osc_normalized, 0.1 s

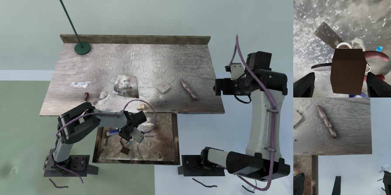R 275 -400 298, 45 -1 -89, 0 -100 1, 90. L 179 44 -57, 5 1 -100, -85 52 -4, 61. Camera -80 -41 877, 47 -2 -88, 0 -100 2

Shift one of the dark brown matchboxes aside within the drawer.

[0.000, 0.000, 0.000, 0.000, 0.000, 0.000, -1.00, -0.001, 0.004, -0.003, 0.000, 0.000, 0.000, -0.39]
